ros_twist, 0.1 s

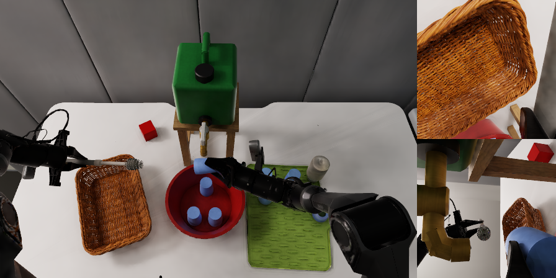R 359 0 192, 43 88 -19, -1 -21 -98, 35. L 370 365 167, 29 -41 -87, 94 -2 33, 14. Camera -6 -23 896, 54 4 -84, 5 -100 -2

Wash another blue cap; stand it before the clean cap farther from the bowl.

right_twist: {linear: {x: -0.048, y: -0.082, z: -0.030}, angular: {x: -0.35, y: 0.07, z: -0.02}}
right_gripper: {position: 0.000}
left_twist: {linear: {x: 0.000, y: 0.000, z: 0.000}, angular: {x: 0.00, y: 0.00, z: 0.00}}
left_gripper: {position: 0.000}
